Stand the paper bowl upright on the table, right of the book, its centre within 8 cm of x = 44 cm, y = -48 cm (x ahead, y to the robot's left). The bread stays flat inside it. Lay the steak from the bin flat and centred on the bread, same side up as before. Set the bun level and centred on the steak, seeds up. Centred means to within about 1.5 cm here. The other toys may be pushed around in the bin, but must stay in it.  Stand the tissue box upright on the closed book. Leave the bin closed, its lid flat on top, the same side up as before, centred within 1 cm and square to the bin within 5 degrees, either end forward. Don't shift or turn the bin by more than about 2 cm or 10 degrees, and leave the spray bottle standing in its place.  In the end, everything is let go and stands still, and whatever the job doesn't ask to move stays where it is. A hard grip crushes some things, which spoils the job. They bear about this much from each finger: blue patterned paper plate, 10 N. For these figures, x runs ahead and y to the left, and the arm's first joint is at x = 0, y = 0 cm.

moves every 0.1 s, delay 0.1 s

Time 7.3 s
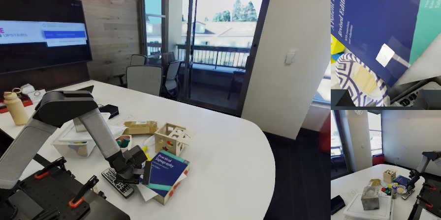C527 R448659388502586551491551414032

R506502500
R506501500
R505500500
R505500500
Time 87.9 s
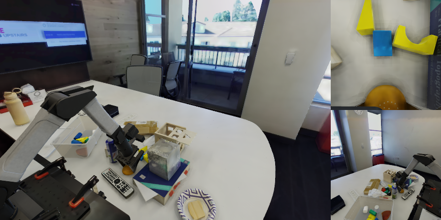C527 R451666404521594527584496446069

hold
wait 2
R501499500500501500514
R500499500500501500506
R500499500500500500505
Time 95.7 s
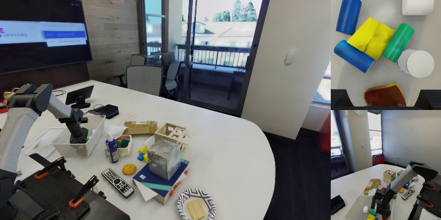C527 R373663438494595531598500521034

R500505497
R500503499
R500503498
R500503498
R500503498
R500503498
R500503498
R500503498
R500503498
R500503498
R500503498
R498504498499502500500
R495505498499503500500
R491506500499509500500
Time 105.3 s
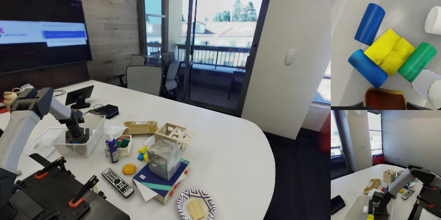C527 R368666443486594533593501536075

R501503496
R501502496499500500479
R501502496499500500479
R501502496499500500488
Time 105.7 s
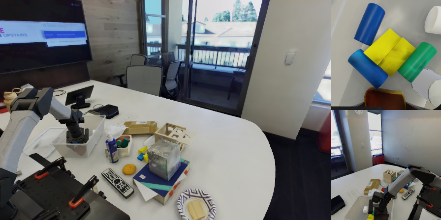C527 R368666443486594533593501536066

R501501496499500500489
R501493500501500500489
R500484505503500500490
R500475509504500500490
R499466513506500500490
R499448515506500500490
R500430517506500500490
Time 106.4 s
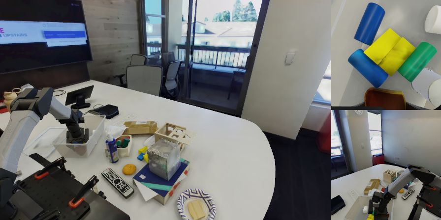C527 R368666442487594532593501536066

R499411520506500501490
R499423527509500501490
R499417528509500501490
R500421520505500501490
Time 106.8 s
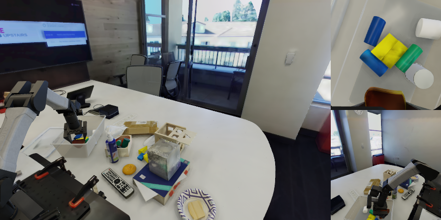C527 R368651443487595528593502536066

R501421515504500500490
R500436520508500501490
R501451519510500501490
R501464514508500501490
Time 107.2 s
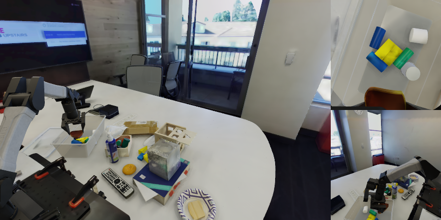C527 R368637445487596526593502536066

R501471509506500501490
R501472510506500501490
R501472510506500501490
R501473510506500501490
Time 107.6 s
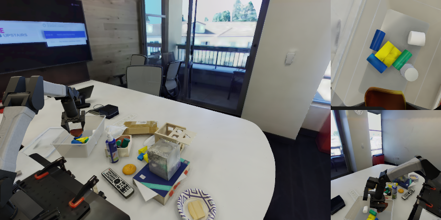C527 R368635445487596527593502536066

R501478508505500500490
R500487505503500500490
R501497500
R501505497
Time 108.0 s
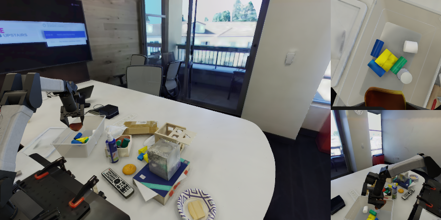C527 R368627449487594533593501536066

R501507497
R501506497
R501506497
R501506498
R500506497
R500506498
R500506498
R500506498
R500506498
R500505498
R500505498
R500505498
R500505498
R500505498
R507499494
R513493491
R529480482500501500490
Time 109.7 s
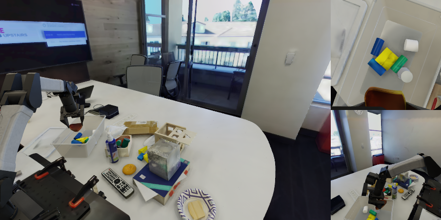C527 R368629447487594531593501536066

R542462478503503500490
R543456477506507500490
R537455481510510500490
R530465480510511500490
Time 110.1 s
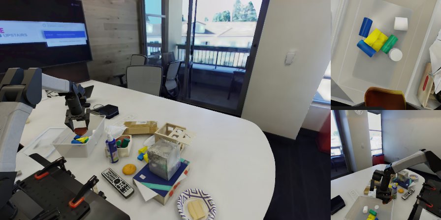C527 R382627437490596527596502530066

R518476483506509500490
R518483480504511500490
R523485479505513499490
R530483473506517499490
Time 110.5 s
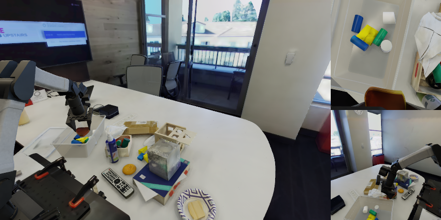C527 R388624429492595530598501521066

R526480482507514499490
R526479483507515498490
R526481481507515498490
R528484474506517499490
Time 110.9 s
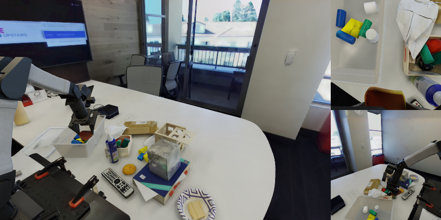C527 R397623420498595533600500507066

R525484481505514499490
R525484481505514498490
R526485480506515498490
R529485474506517498490
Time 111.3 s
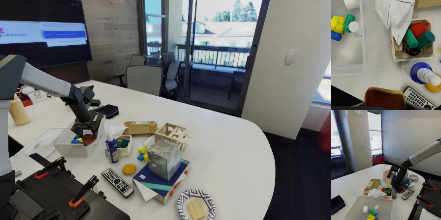C527 R405623411503594533600499493066

R525485481506514498490
R527486483506514498490
R529487482506514498490
R532488477505516498490
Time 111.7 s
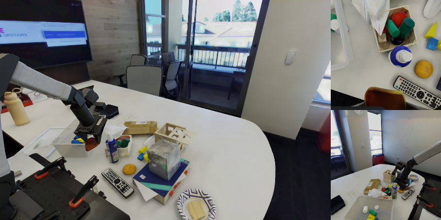C527 R413622403509594533598498478066

R527488483505513497490
R528488486506512497490
R532489485506513497490
R536490481505514498490
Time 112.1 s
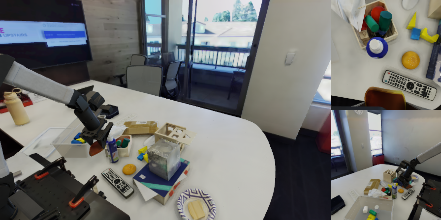C527 R422623395515593533593498464066

R529489486505512498490
R529489488505511497490
R532489487505512497490
R537490484505513497490
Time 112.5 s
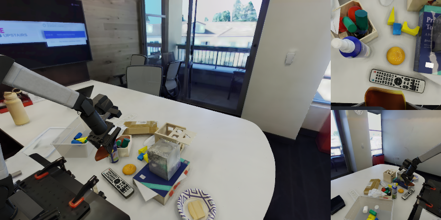C527 R432623389519593531588498452066

R531490487505511497490
R530491488505510497490
R532492486504511497490
R537493483504513497490
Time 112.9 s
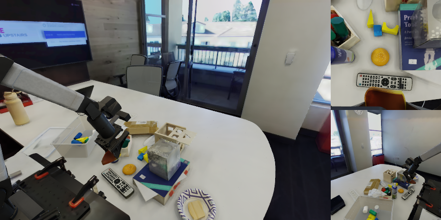C527 R443623383525592530580497440066

R531494487503510498490
R533495489503510498490
R537495490504511498490
R544493488504513496490
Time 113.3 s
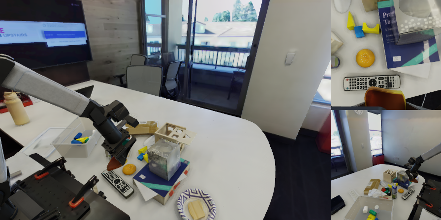C527 R451624375528592526572497431066

R538490493504510496490
R537492493504510496490
R540494492504511496490
R545497487504513496490
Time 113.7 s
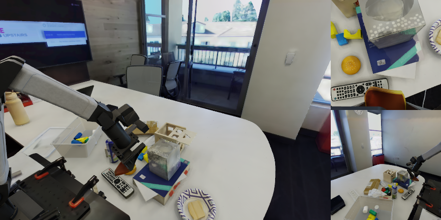C527 R461625370532592523563497423066

R536495492504510497490
R536497493504509496490
R540499493504509496490
R544503490504510496490
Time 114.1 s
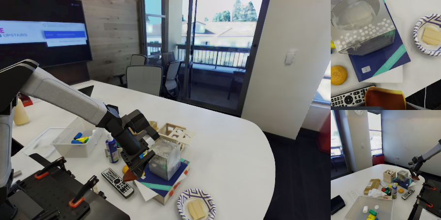C527 R471628365535592520554498416066

R546506487504511497490
R546507487503510496490
R545508490503509496490
R545508489503509496490
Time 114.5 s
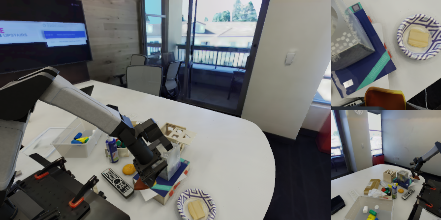C527 R483633359537591517545498411066

R546508488503509496490
R545508488503509496490
R545508487503510496490
R544507489503509496490
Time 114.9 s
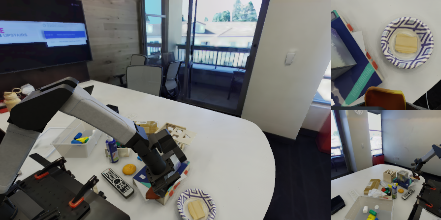C527 R494640353539591514537498407066

R540506490503508496490
R533503492503507496490
R528501494502506497490
R525500496502505497490
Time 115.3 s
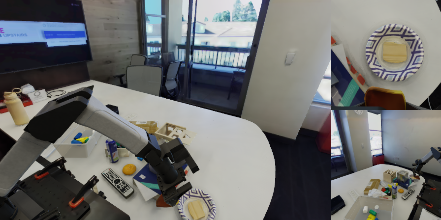C527 R504644349541591512530499405066

R523499496502505497490
R520498496502505497490
R518498496501504497490
R517497497501504497490
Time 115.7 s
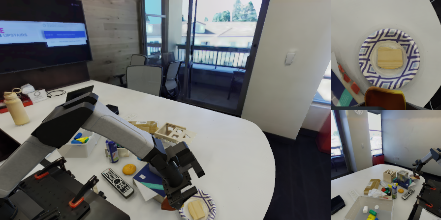C527 R508646348542590511526500404066

R517497497501504498490
R517497496501504498490
R516497496501504497490
R513496497501503497490
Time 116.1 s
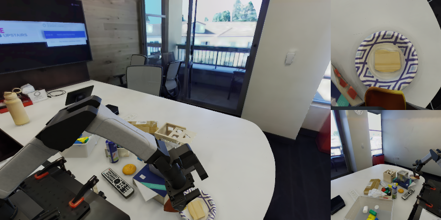C527 R510648347542590510525500403066

R511495499501502497490
R512493500501502497490
R512493501501502497490
R512493501501502497490
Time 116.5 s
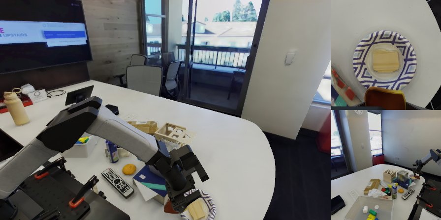C527 R511648346542590510524500403066

R508495500
R504497499
R502500499
hold
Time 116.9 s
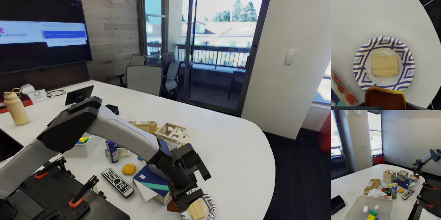C527 R513647347544589510522500403066

hold
hold
hold
R504501501
R508503502
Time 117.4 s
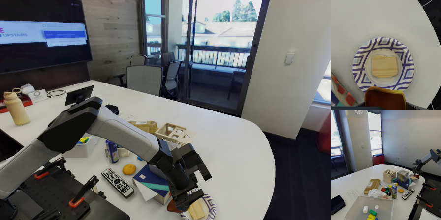C527 R514647347544589510522500402066

R518508505500499498490
R525512507
R530515509501499498490
R530515509501499497490
